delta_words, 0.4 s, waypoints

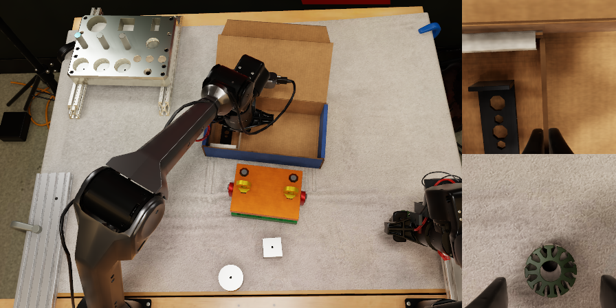R 297 774 164, 0 93 37, 100 1 -2, 58. L -32 810 392, 1 99 17, 99 1 -13, 2. Camera 853, -6 93 37, 100 7 0

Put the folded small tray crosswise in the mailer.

R down 19 away 6 tipaway 0 open 1 L up 3 open 15
